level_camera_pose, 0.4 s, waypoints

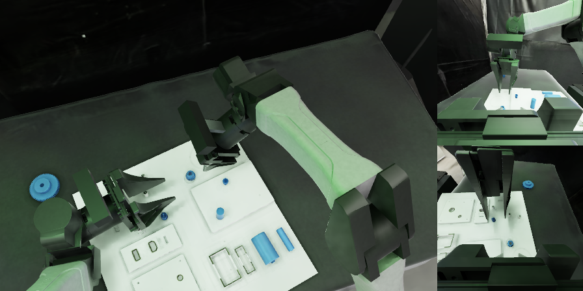R -19 698 294, -67 70 -25, -39 -4 92, 34. L -97 680 220, 86 1 51, 51 -2 -86, 41. Camera 772, 1 90 43, 100 -1 0
R495675323433570475461496592034 L476670305586501551551498414041

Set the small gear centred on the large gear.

R489684321436571469456500590034
